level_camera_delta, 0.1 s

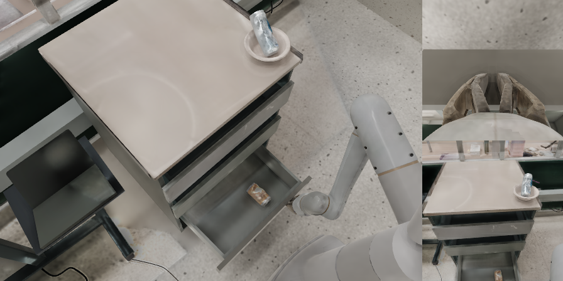R 348 1424 400, -25 93 27, -74 0 -68, 15. Camera 1598, 0 89 45, 100 0 0

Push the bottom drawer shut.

R474498528504500504499
